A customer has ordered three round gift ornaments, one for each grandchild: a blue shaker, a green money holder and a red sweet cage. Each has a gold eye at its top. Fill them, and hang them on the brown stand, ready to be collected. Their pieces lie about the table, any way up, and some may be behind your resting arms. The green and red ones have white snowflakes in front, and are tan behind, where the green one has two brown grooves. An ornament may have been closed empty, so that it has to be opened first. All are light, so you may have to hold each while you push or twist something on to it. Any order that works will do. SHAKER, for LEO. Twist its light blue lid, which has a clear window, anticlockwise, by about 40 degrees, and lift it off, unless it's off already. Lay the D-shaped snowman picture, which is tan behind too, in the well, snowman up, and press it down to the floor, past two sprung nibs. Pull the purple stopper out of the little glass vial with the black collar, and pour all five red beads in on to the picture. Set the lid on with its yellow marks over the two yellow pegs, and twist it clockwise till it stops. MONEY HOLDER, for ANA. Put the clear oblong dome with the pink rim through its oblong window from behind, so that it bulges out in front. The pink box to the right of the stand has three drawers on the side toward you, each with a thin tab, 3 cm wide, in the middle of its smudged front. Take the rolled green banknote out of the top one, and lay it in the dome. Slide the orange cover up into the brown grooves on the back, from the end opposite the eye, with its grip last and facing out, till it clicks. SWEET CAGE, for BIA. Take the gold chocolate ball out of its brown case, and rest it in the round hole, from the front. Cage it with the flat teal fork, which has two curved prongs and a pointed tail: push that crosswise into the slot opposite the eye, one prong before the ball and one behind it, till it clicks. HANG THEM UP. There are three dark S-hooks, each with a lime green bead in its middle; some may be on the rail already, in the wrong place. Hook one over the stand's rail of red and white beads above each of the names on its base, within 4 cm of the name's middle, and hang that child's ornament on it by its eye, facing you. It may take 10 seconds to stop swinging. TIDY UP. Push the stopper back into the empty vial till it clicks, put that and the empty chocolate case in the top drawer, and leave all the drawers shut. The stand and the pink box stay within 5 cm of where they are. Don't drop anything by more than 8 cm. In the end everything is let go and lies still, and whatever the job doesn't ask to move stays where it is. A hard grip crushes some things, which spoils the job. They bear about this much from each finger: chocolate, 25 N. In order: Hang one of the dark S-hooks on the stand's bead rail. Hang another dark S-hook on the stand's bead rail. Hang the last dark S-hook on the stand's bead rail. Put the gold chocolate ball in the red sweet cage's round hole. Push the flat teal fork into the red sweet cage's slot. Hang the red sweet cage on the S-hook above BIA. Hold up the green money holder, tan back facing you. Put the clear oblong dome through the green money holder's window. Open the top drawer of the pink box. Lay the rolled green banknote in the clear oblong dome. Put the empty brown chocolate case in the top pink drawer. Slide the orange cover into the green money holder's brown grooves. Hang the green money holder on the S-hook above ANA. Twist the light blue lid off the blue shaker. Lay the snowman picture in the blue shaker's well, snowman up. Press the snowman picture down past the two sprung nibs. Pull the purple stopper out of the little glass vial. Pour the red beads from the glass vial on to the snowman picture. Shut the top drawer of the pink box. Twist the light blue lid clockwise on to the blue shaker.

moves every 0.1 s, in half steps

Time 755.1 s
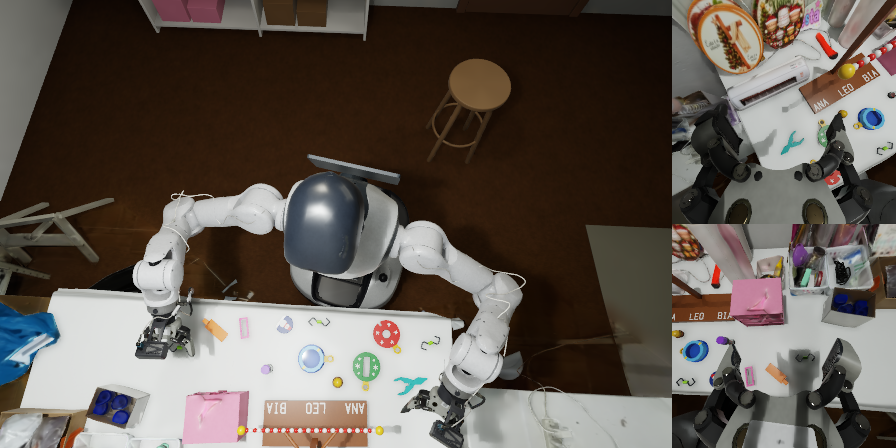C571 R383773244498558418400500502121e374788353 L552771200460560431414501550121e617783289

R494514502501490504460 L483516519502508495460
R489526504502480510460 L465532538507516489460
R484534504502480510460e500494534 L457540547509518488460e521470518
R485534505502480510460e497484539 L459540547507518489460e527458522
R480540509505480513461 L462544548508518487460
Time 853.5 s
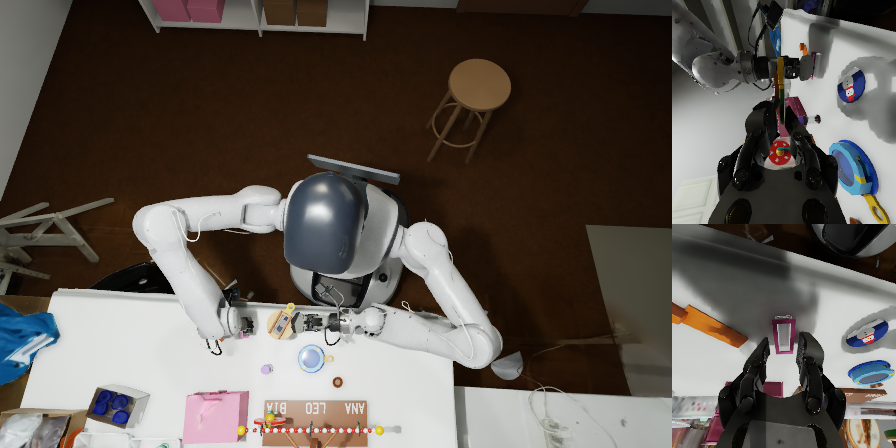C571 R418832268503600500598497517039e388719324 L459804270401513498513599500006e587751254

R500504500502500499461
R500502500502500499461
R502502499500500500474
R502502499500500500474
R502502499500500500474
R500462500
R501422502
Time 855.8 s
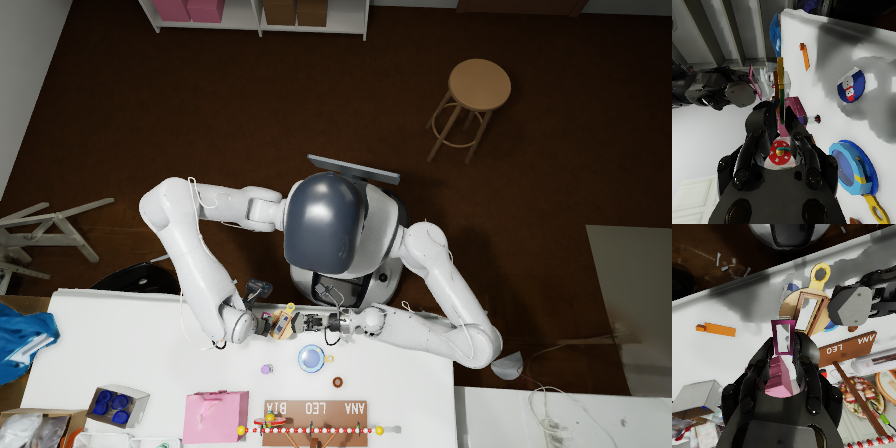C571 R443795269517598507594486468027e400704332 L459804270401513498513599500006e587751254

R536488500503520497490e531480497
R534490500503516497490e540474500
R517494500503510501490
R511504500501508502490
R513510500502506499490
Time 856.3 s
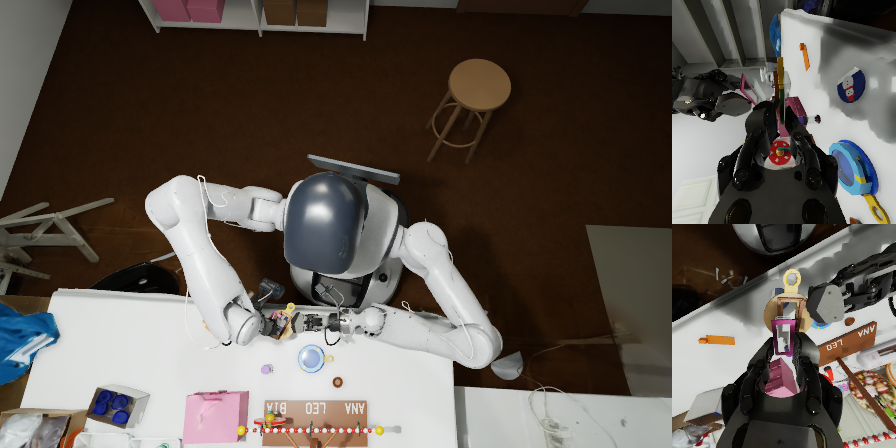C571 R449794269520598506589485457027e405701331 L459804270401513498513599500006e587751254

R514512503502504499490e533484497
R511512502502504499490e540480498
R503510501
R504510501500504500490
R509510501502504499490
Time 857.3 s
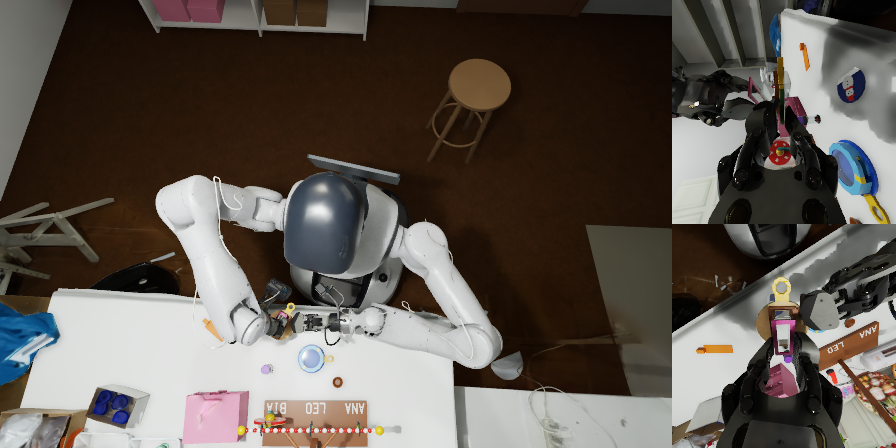C571 R452797269521597506586484452027e413697330 L459804270401513498513599500006e587751254

hold
R500506500
R500512500
R501518502499500498490
R501518502499500496490
R501516502
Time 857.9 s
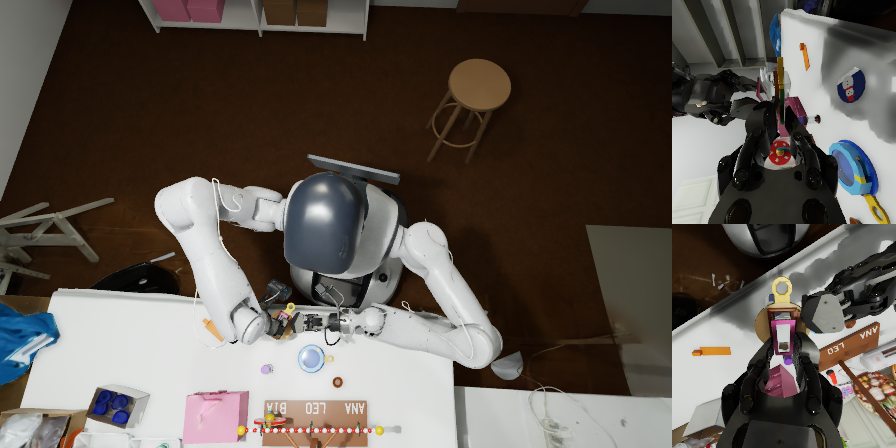C571 R452800269522597505586483453027e412698330 L459804270401513498513599500006e587751254

R501516502e507500495
R503518501e508498493
R501518502
R501512502
R498506501
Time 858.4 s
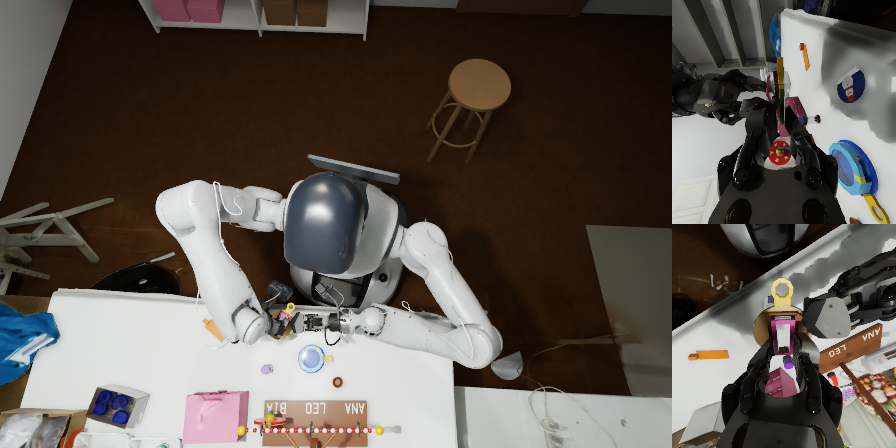C571 R453803269523597505586482452027e413698328 L459804270401513498513599501006e587751254

R497502499
R499502496
R499502498500500500514
R500502500500500500512
R498502501500500500509
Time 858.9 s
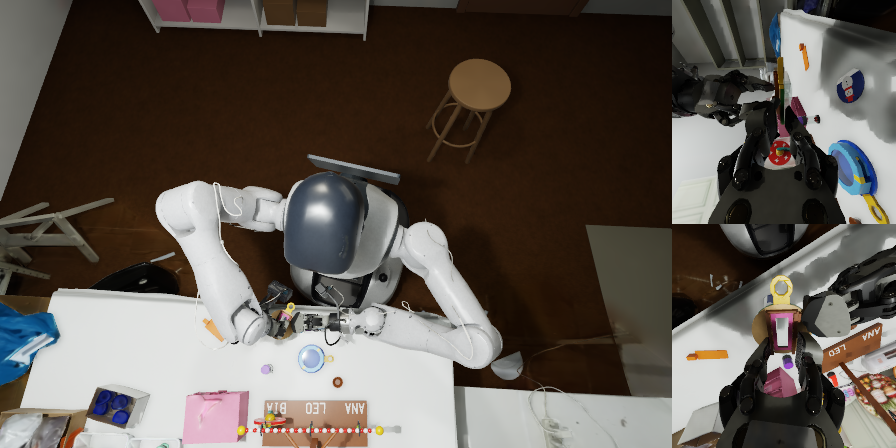C571 R453803269523597505586482453037e413698328 L459804270401513498513599501006e587751254

hold
hold
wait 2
R493472498
R486442497
R492452490
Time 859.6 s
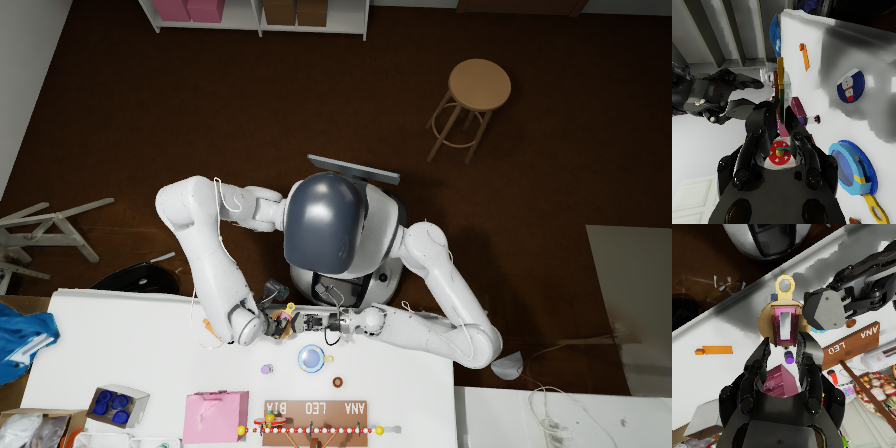C571 R451797269523597506586483452037e413697331 L459804270401513498513599501006e587751254

R497482492
hold
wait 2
R492500490498514490509
R482504481497526480509
R475508477496532476505
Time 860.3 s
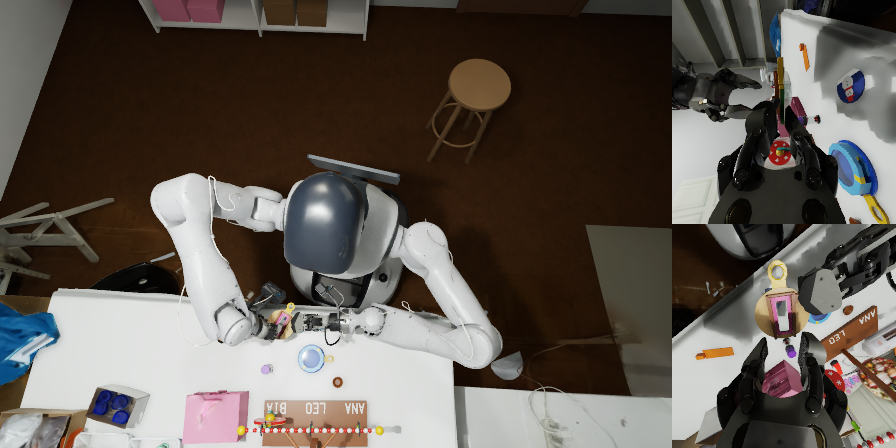C571 R448797266531595500578474443045e408699333 L459804270401513498513599501006e587751254

R477508478498532475500
R477508478498532475500
R477508477497532474500
R477508478497532474500
R475508479498532475500
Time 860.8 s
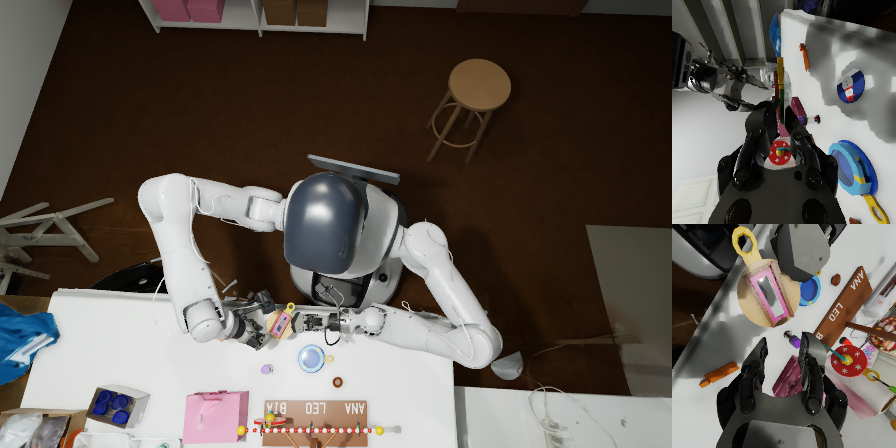C571 R443798260550585485550458425046e397705337 L459804270401513498513599501006e587751254

R475508479498530475500
R477508477496532476500
R477508478498532475500
R475508479498530475500
R475508477496532476500
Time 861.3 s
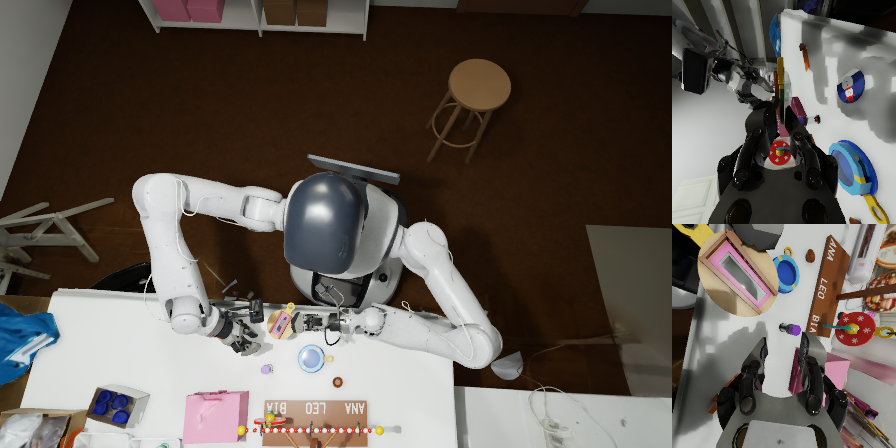C571 R436800253560573467517448416046e388712342 L459804270401513498513599501006e587751254

R475508479498532475500
R477506478498532475500
R474506475496532476500
R475506477498532475500
R475506479498532475500
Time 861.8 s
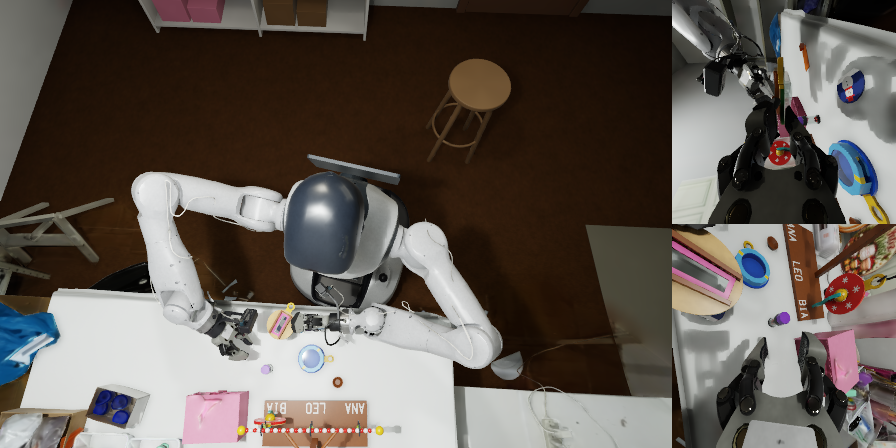C571 R430802247562558447480446418046e381720346 L459804270401513498513599501006e587751254

R475508479496530476500e470544523
R475508479498530475500e472546523
R475506477498532475500
R475508479498532475500
R475510479498532475500
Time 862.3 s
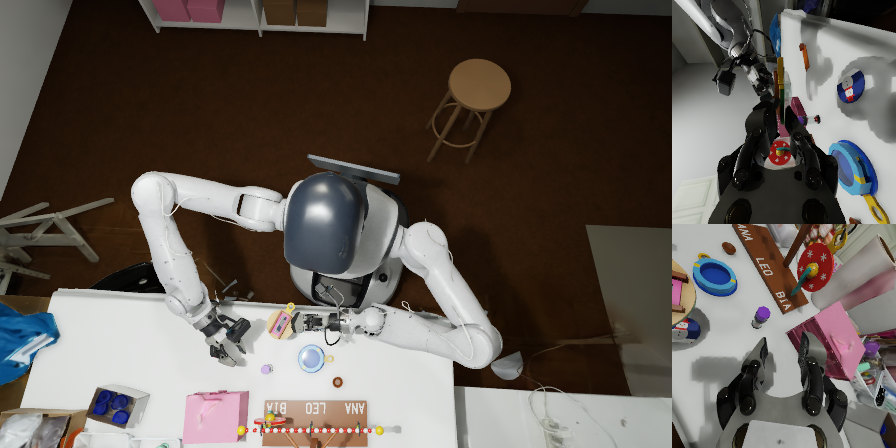C571 R423803241555543428447451431046e375730351 L459804270401513498513599501006e587751254

R475510479498532475500
R478510480498530475500
R476512481498530475500
R475512479498532475500
R477510478498532475500
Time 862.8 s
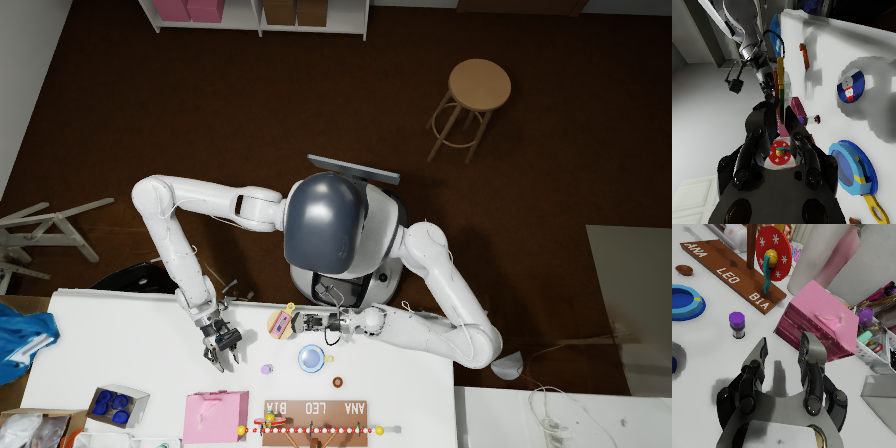C571 R416805235539530413420464452046e371741353 L459804270401513498513599501006e587751254

R478508480498530475500
R476510481498530475500e489554506
R475510479498530475500e490546497
R477512478499530475500
R481512481498528477500
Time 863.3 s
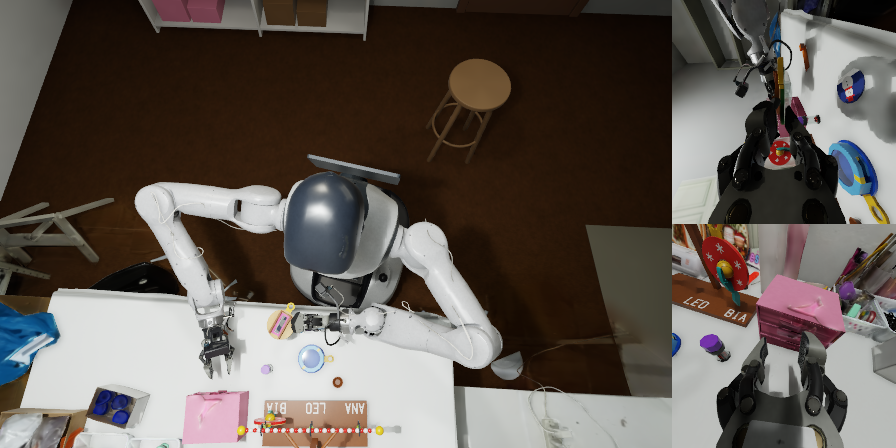C571 R409806229518520404404483478046e369751352 L459804270401513498513599501006e587751254

R487512488498522484500
R490512491500516487500
R495508493501508491500
R495506493500508494500
R491502493500512494500
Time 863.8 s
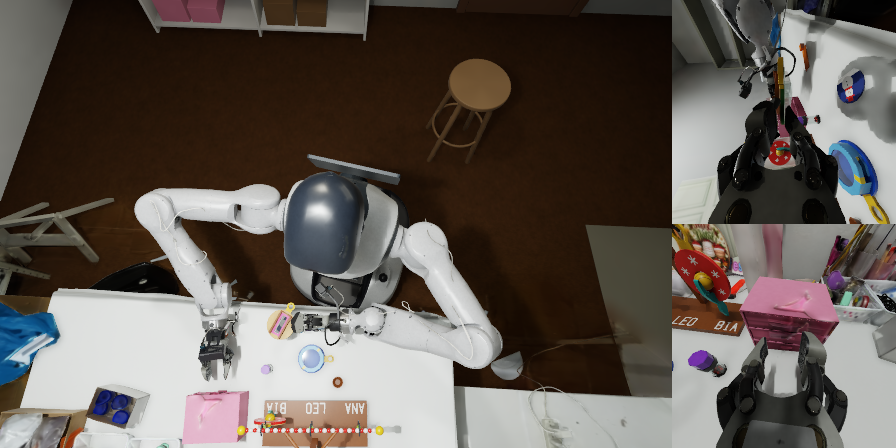C571 R406808227507518402401493492046e369752348 L459804270401513498513599501006e587751254

R493506492499510492500
R495504491499510492500
R490506491500512494500
R495502493500508494500
R499504496
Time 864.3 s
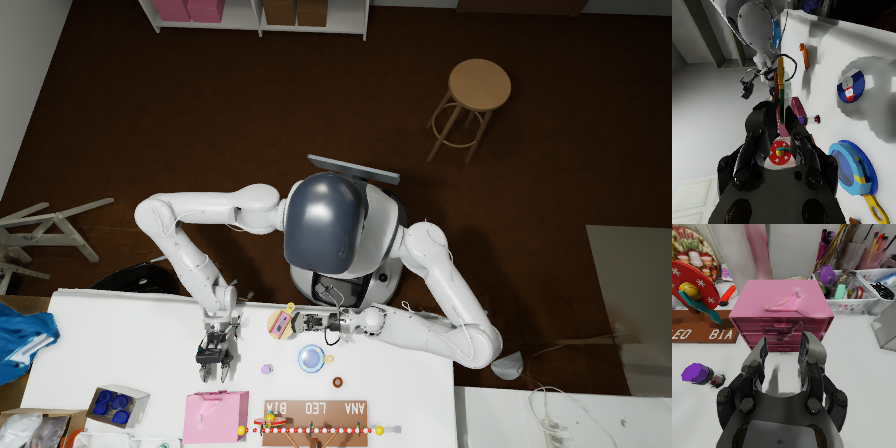C571 R404809225500518402400499500046e369753344 L459804270401513498513599501006e587751254

hold
hold
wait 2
R500498487
R501498474
R502498471
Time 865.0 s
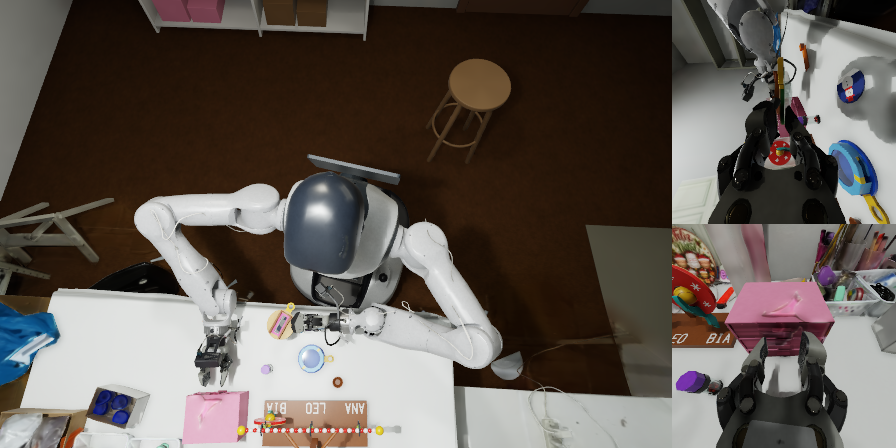C571 R404808222499518402400500501046e369752341 L459804270401513498513599501006e587751254

R503500473
R502500482
R503500490
R502500495498500501460
R501500497498500501460
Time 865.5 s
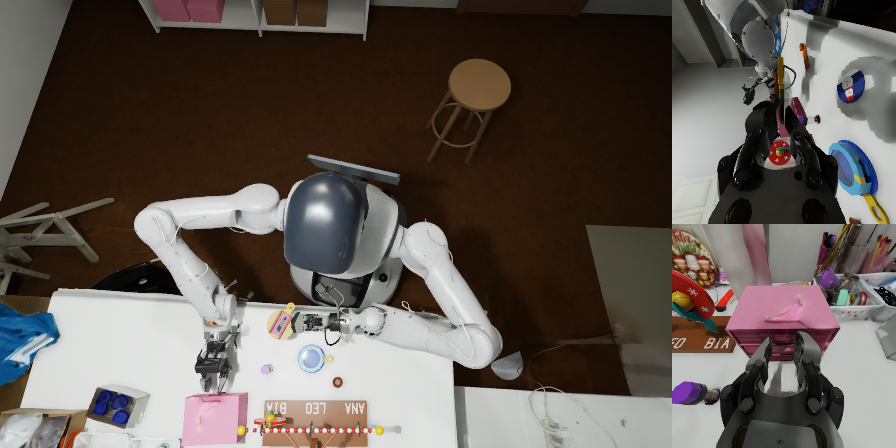C571 R404808219500517401400499500029e370751337 L459804270401513498513599501006e587751254

R500502500500500500468
R498502501500500500474
R498502501500500500474
R498502501500500500474
R497502522
R499500545
R498500554
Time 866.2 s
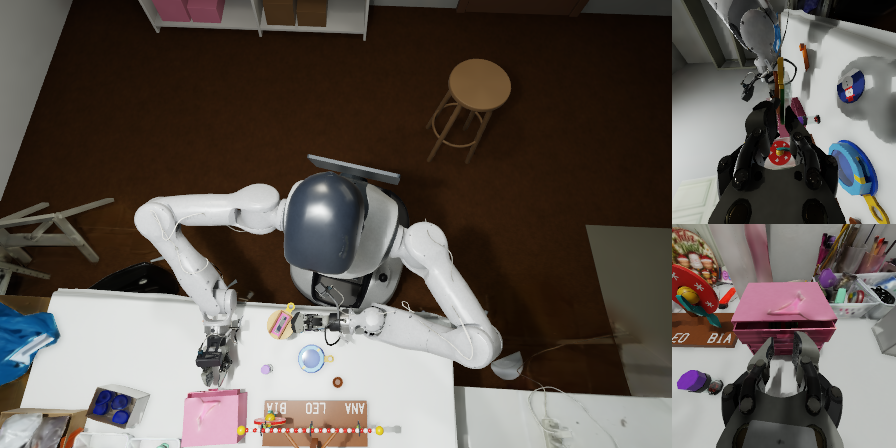C571 R404808224500516401400499500027e369753343 L459804270401513498513599501006e587751254

R499502556
R499502556
R499502556
R499502549
R499502543
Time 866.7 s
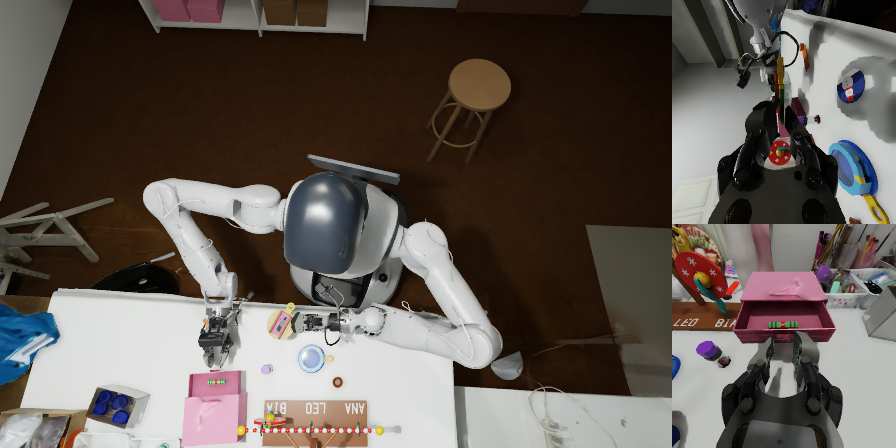C571 R404808237500517401400497499027e369763362 L459804270401513498513599501006e587751254

R498498524
R497498514500504494490
R500498513
R502498510499500498520
R501498504499500498520
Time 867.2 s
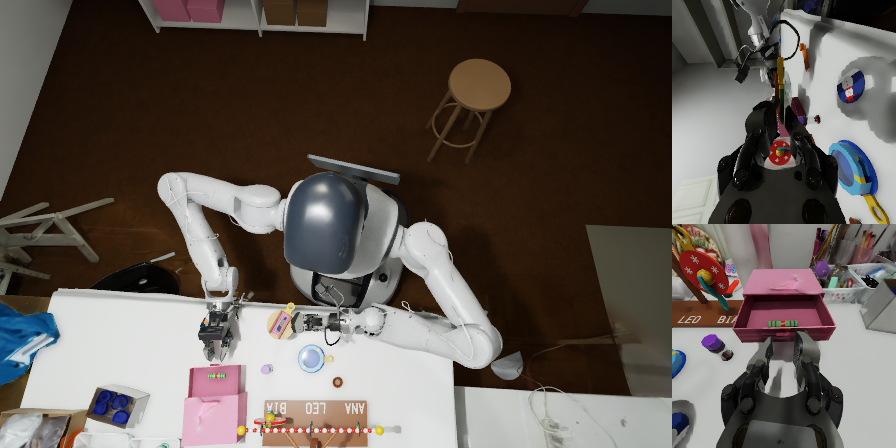C571 R404809241499517402400499501036e373774373 L459804270401513498513599501006e587751254

R502498499500500500516
R502496499
R504496499
R502496499
hold
